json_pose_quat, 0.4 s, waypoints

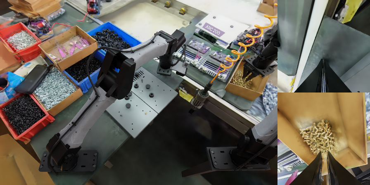R 339 -454 60, -2 2 -100, -91 -42 1, 16. L 412 -91 15, 19 -18 -96, -92 30 -24, 4. Camera -91 62 614, 54 -1 -84, -2 -100 0
{"right": {"position": [0.339, -0.454, 0.060], "rotation": [0.003, -0.844, 0.537, 0.013], "gripper": 0.016}, "left": {"position": [0.412, -0.091, 0.015], "rotation": [0.025, -0.576, 0.806, -0.132], "gripper": 0.004}}

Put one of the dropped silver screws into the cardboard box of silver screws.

{"right": {"position": [0.343, -0.421, 0.107], "rotation": [0.003, -0.860, 0.510, 0.008], "gripper": 0.024}, "left": {"position": [0.402, -0.075, 0.065], "rotation": [0.024, -0.597, 0.789, -0.141], "gripper": 0.000}}
